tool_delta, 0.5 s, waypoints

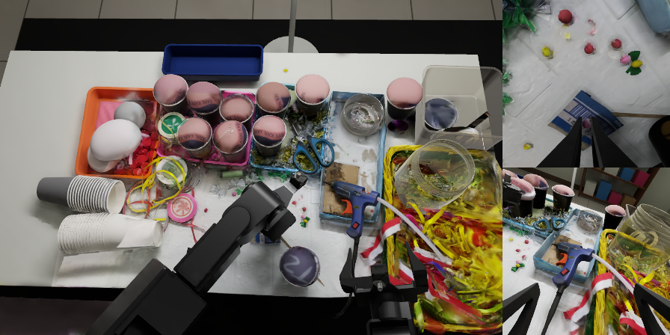R 204 809 136, 3 32 95, 96 -29 6, 99. L 4 899 218, 9 99 6, 70 -2 -72, 9. Camera 932, -4 93 35, 100 4 0

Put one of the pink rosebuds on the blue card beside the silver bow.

R499498499 L498492499502499500493
